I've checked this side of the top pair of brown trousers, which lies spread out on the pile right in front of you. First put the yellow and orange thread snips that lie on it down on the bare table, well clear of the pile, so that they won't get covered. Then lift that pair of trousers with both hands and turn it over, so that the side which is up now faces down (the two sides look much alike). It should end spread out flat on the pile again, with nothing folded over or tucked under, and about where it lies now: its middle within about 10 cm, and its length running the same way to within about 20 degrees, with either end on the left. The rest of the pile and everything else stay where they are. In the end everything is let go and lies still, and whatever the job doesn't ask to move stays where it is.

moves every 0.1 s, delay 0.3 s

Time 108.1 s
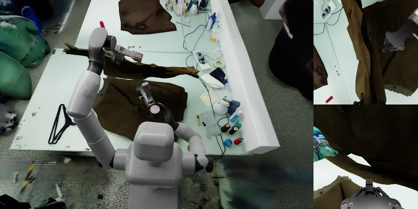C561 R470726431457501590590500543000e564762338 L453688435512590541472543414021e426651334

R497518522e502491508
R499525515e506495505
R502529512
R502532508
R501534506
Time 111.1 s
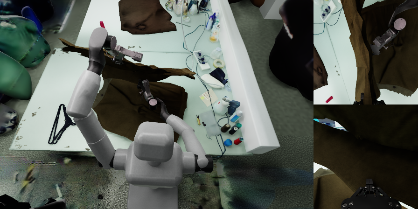C561 R469768462456500590590501544000e552754346 L453688435512590541472543414021e426651334

R502502504502499495500
R504503507504499489500
R506505511506498482500 L500503498
R507506513508498478500 L499507497
R509506515508498476500 L498513494
R508506515508497476500 L497517492500501500490e475507496
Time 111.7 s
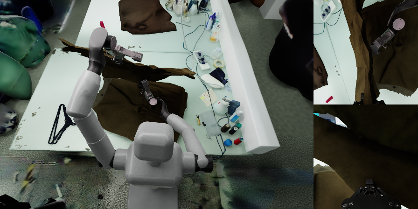C561 R470769464455501589589489545000e552752348 L453688435512590541472543414021e425651334

R508506515508497476500 L497518490e471511498
R508507514508498476500 L500519490499503498490
R506508513508497476500 L500521490499503499490
R505510512508497477500 L498520491
R505508510507498480500 L497516492e480513501
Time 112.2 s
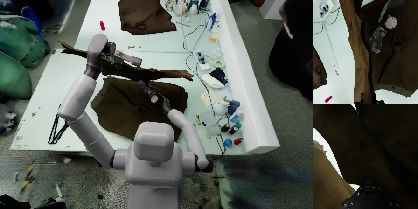C561 R474772471453508588573448543000e551745352 L451694432512590542472544415020e417653332

R503507507505498484500 L497514493499501501490e480516504
R502504505503499490500 L501511495
R502503503502499494500 L502509496
R499501501501499497500 L500505498
L500503499
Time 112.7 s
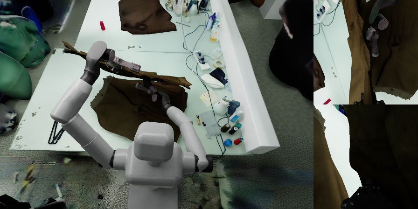C561 R477777476454513588549422538000e546740354 L450701429513590541470544415020e409657331

R497499499 L500502499
R498499499 L500502499
R498499499 L500502499
L500502499
hold
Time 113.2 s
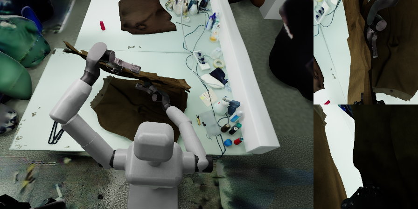C561 R478778477454514588546419537000e545739354 L450703429514590541469543415020e408658331

hold
hold
hold
hold
R500501500 L500506499501501499490
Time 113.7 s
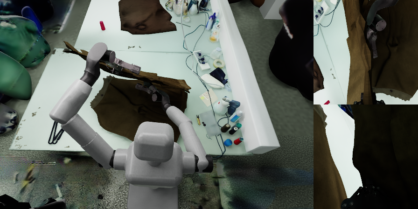C561 R477777477454514587546419537000e545739354 L450703428514590541469543415020e408658331

R501503499 L501511498502501498490
R501505497 L501518496502501497490
R501507496 L500522494503501496490e475520496
R502509495 L500526493503502495490e471525496
R502508496 L503527493503502494490
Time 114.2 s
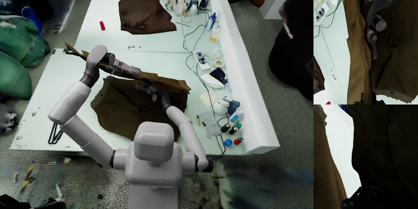C561 R478778476454514587546419537000e545739354 L451706428516589542469545416020e405660330

R502509496 L503527493503502495490
R502509495 L502526493504502496490
R502508495 L501523494503502496490e481524496
R502507497 L501519495502502496490e483523498
R501505498 L502512497501501497490
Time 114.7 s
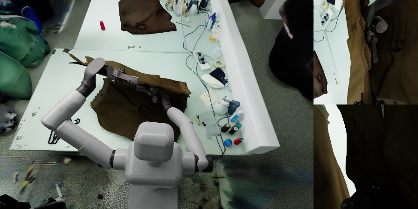C561 R478781474453514587546419537000e547741354 L451720425524584548471554421020e393670327

R500504498 L502508497
R500501499 L502504498
L502502499
hold
hold
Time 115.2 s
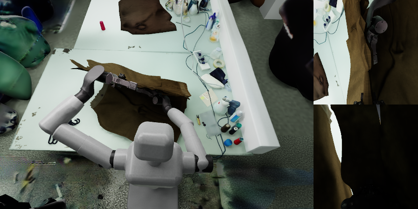C561 R479783473453514587545419537000e548742353 L451725424527582550472556422020e388676326

hold
hold
hold
hold
hold
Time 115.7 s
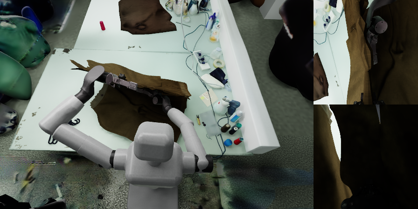C561 R479783473453514587546419537000e548742353 L451725424527582550472556422020e388676326

hold
hold
R500500500502499497500 L499502496501501499490
R500500500504499494500 L498504492501501498490
R499501501507497490500 L495506487502502498490
R500501502508496487500 L493506485504503497490
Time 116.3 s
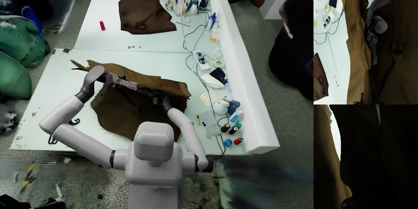C561 R479783473453514587545419537000e548742353 L451726424528582550472556422020e388677325

R501501502509496485500 L492507483504503497490e480528481
R501500501510497485500 L492507483503502497490e482530482
R500501501509496485500 L494507483503502496490
R500502502509496485500 L494508482503502496490
R501500502508497487500 L495506485503502497490
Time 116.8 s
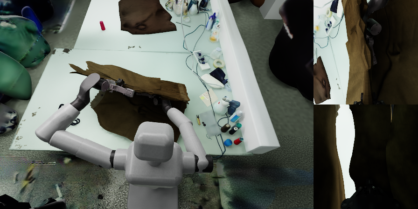C561 R479783474451512587527408528000e546741353 L449729417533579552471561426020e381685318

R501500502507498490500 L495505488503502498490
R501500502504499494500 L497503493502501498490
R501500502503499496500 L498502495
R501501502 L499500498
R501502502
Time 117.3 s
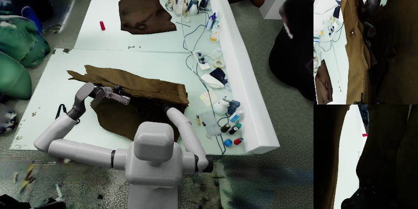C561 R479784474449511585505401516000e544741353 L446733410539575554472565430020e375696310

R500502502
R500502502
R500502502
R500502501
R500501501
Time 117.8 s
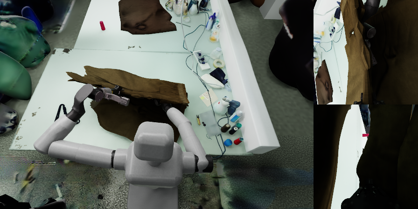C561 R479783474449511585502401514000e544741353 L446733409540574554472566430020e375697309

hold
hold
hold
hold
hold
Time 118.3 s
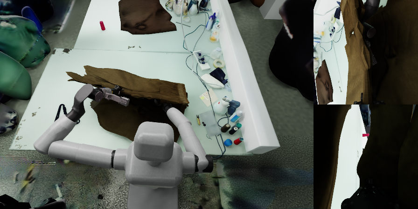C561 R479783474449511585502401514000e544741353 L446733409540574554472566430020e375698309

hold
hold
hold
hold
hold
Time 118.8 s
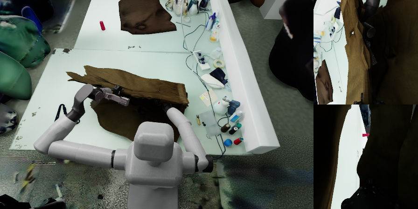C561 R479783474449511585502401514000e544741353 L446733409539574554472566430020e375698309

hold
hold
hold
R507502499 L500503500501501500490
R514503498500501499500 L500506500
R527505498501502499500 L500512500501501498490
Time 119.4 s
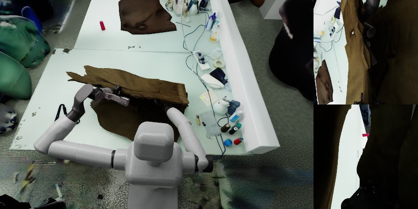C561 R479784474449511585502401514000e546741354 L446733409539574554472566430020e375698309

R534506498501502499500 L499515500500502498490
R540508498501503498500 L499517499500502498490
R542509498501504498500 L499517500
R538507496501503499500 L499517499500501498490
R535507495501502499500 L500517498500502498490
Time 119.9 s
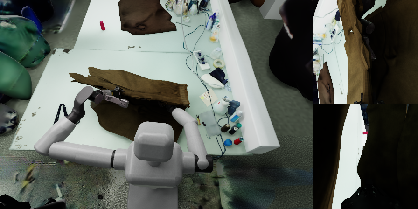C561 R489786473450511586501401513000e556742354 L446737409542572555471568433020e374700308

R536506495501502498500 L500517498501502498490
R537506495 L499516498501501498490
R536505494500502499500e528505490 L500516497501501498490
R539506494500504499500e527506488 L499516498501501498490
R545507495500506500500 L498515498501500498490
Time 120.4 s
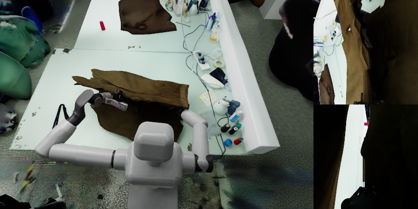C561 R507790471454511588498401511000e572742352 L446744409546570555472570435020e373704305

R548506496501506499500 L496515498502500498490
R551506497501506498500 L496515499
R551507497500506498500 L495513500502500498490
R527505492 L499510499502501498490
R520504493500501500500 L499508499502500498490
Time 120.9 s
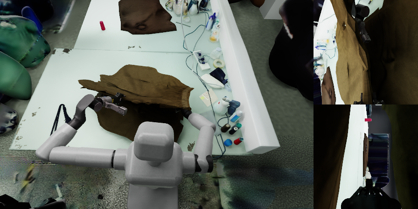C561 R524792467458511590497401510000e583743348 L446751407550566556472573438021e373708302

R513503495 L500504500
R506502496 L501502500
R500500497
R497500498
R496500498
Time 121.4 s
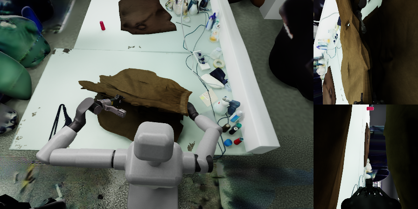C561 R539794465463511592496401511000e591743344 L445756407551564557474575440020e373710300

R496500498
R496500498
R496500498
R497500499
hold
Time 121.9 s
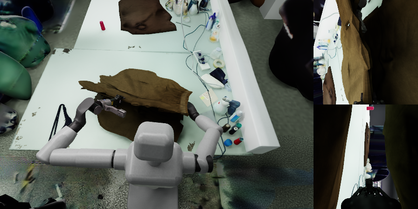C561 R540794465463511592496401511000e592742344 L445756407551564558474575440020e373710300

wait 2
R507501493500501500500
R515501486
R529503475500502500500
R537504468500503500500
R541506465500504499500
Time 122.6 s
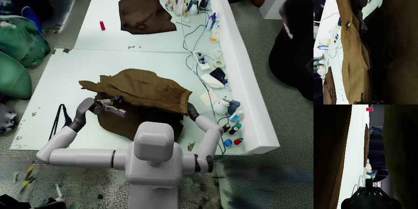C561 R540794463463511592496401510000e594742342 L445756407551564558474576440020e373710300

R541505465499503499500
R539504463499503500500 L498508498503500499490
R539503463500503500500 L496517496506499498490
R536503460499503499500 L493533492509498496490
R534502458498503499500e524490463 L493541490512499496490e500503478
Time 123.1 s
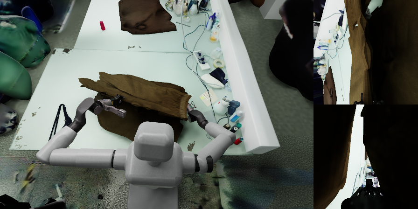C561 R557795447467511594497401510000e609739330 L446756407552562559474577441020e373711299

R529500455498503500500e522489461 L492546487512498495490e500493486
R528500454498504500500 L491550486513498496490
R525499453498504499500 L491550486510499496490
R524498452498504499500 L492542490510499496490
R519498459498503499500 L493538492511500496490
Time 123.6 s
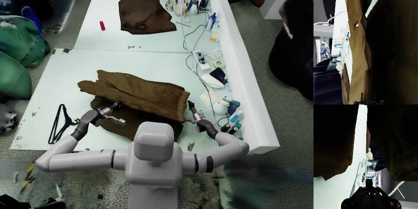C561 R573795427471512595497401511000e621733314 L442769406554543573480590461020e373714293

R516500467 L494539492512500497490
R511500479 L496533492509501498490
R508501486 L499528492505501499490e506513526
R504500494 L499519495503500500490e503515510
R502501498 L498514496503500499490
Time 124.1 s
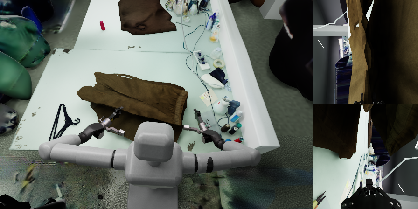C561 R583794407475514596496401514000e627724301 L439786403555518581489598485020e374711307

L498509497501500500525
L499506498499500501525
L499503498499500501520
L499503498499500500505
L499502499
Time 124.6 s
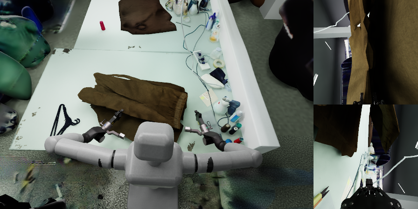C561 R584794405475514596496401514000e628723300 L439791402556513582491599490031e375715314

L499503499
L499503499
L499504499
L500506499
L494503491
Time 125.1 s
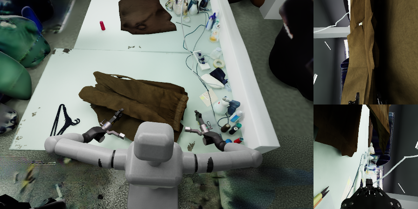C561 R584794405475514596496401514000e628723300 L439791402556514582491599490044e375715313

L489500483e495500478
L482497474e493495467
L477496469
L480497472
L485497479
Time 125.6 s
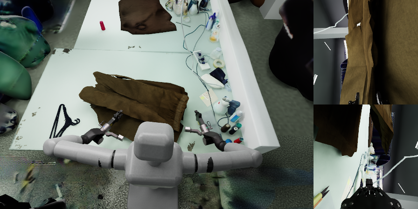C561 R584794405475514596496401514000e628723300 L436792397557514581490599490044e374714310

L492499486
L494500490
L498500494
L500501497
L501501498
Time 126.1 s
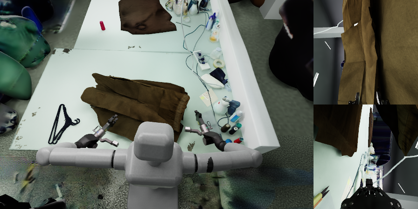C561 R584794405475514596496401514000e628723300 L428790387556514582490599490044e373711299

L501501498
L501501498
L501501498
L501501498
hold
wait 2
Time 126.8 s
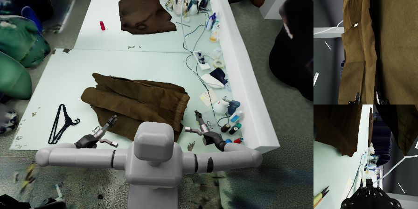C561 R584794405476514596496401514000e628723300 L428790386556514582490599489044e373711298

hold
L507497502495496495500
L513495504490493490500
L523489506484490483500
L528486509480487478500
L533483509478486476500
L533484509478486477500
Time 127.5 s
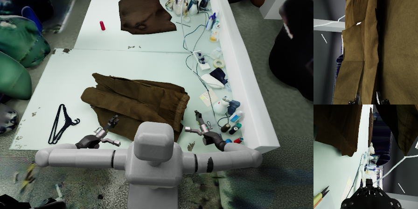C561 R584794405476514596496401514000e628723300 L431790387551519584502597477044e373710297

L532485511479487477500
L533487512479487477500
L540491517480485478500
L547493521481484478500
L553499525482484478500
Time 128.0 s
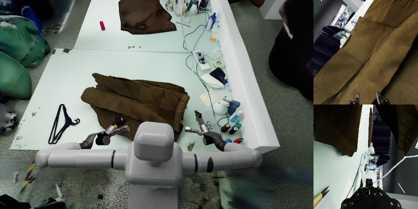C561 R584794405476514596496401514000e628723300 L446786391538538584553566447044e374711301

L554503528482484478500
L549505527484486482500e525526555
L541503525487488484500e525526542
L530505517490490488500
L522503514493492491500
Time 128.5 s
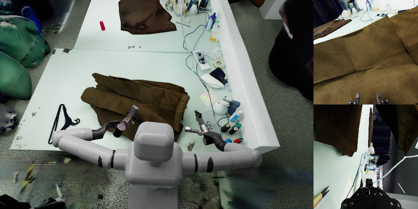C561 R584794405476514596496401514000e628723300 L466787401529553580585524453044e379718323

L514501510495495494500
L508500508497497496500
L503499505
L501499503
hold
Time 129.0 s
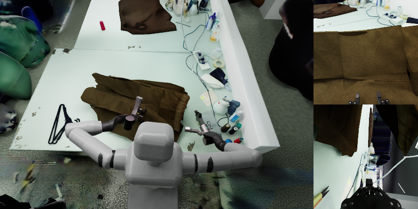C561 R584794405476514596496401514000e628723300 L478789408528560575593502464044e387725335

hold
L501507510
L502515517
L501516514
L498517508
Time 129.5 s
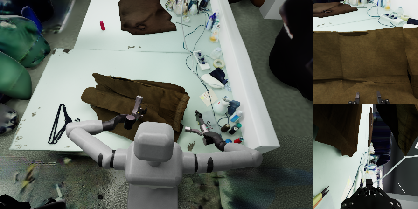C561 R584794405476514596496401514000e628723300 L479790409528560575593500465044e388726336

L495517502
L494517499498500502500
L493516498498500503500
L493516497497499503500
L492516496497499503500
